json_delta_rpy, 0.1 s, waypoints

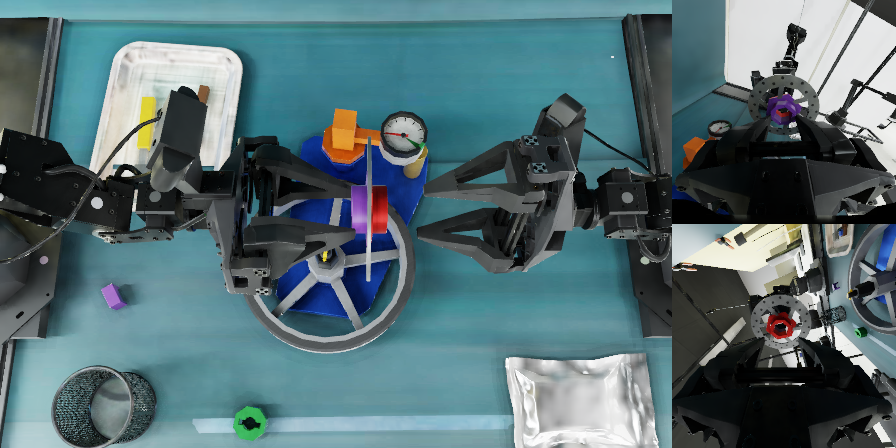R -2 -81 264, -1 100 1, -35 1 -94, 59. L 0 3 266, 0 -100 0, -94 0 35, 42. Camera -163 5 775, 28 1 -96, 0 -100 -1

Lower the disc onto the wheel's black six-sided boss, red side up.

{"right": {"position": {"x": 2.7, "y": 14.8, "z": 0.7}, "rotation": {"roll": -0.1, "pitch": -0.3, "yaw": 0.4}, "grip": 0.87}, "left": {"position": {"x": 0.3, "y": 0.2, "z": 0.0}, "rotation": {"roll": -0.5, "pitch": 0.0, "yaw": -0.5}, "grip": 0.00}}
